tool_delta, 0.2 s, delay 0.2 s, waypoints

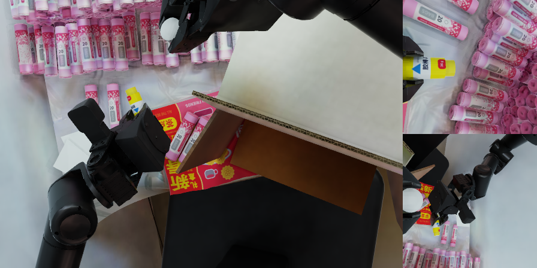R -185 467 100, -63 59 -50, -46 24 85, 28. L -404 803 2, -17 82 55, 93 -5 37, 29. Camera 867, -31 95 -5, 95 31 0

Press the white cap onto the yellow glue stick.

R547518519503495496484 L583522462487546493483
